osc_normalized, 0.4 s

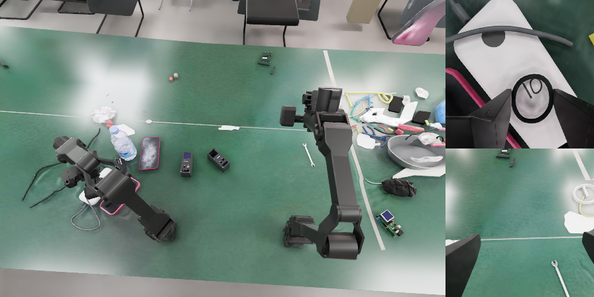R 356 -231 286, 78 -1 -63, -1 -100 0, 86. L 163 519 45, -6 13 -99, 90 44 0, 33. Camera -157 24 921, 49 2 -87, 5 -100 1

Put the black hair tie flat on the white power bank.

[0.000, 0.000, 0.000, 0.000, 0.000, 0.000, -1.00, 0.003, -0.001, 0.000, 0.009, 0.001, -0.001, 0.31]
